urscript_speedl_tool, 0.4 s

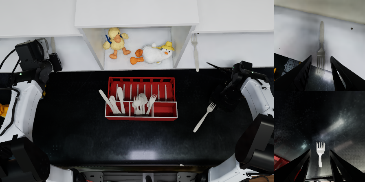R 324 817 164, -14 98 -11, 76 4 -64, 42. L -361 708 330, -17 77 62, 97 0 26, 45. Camera 848, -2 96 27, 100 2 0

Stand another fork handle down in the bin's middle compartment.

speedl(in_tool([0.002, 0.000, 0.027, 0.01, -0.01, 0.01]), a=5) # right
rq_move(135) # right
speedl(in_tool([0.000, 0.000, 0.000, 0.00, 0.00, 0.00]), a=5) # left
rq_move(129) # left
